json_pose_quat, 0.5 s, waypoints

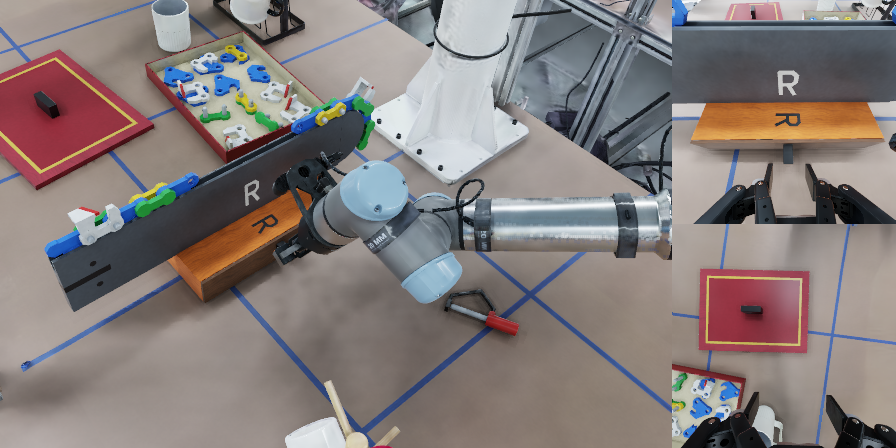R 493 -667 220, 0 -2 -100, 9 -100 2, 88. L 498 104 67, 0 -50 -87, -100 1 0, 47. Camera 936 621 904, -47 -46 -75, -75 66 7
{"right": {"position": [0.493, -0.667, 0.220], "rotation": [0.008, 0.999, 0.047, 0.001], "gripper": 0.088}, "left": {"position": [0.498, 0.104, 0.067], "rotation": [0.181, 0.682, -0.685, 0.181], "gripper": 0.047}}

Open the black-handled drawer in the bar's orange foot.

{"left": {"position": [0.498, 0.082, 0.035], "rotation": [0.182, 0.682, -0.684, 0.182], "gripper": 0.034}}
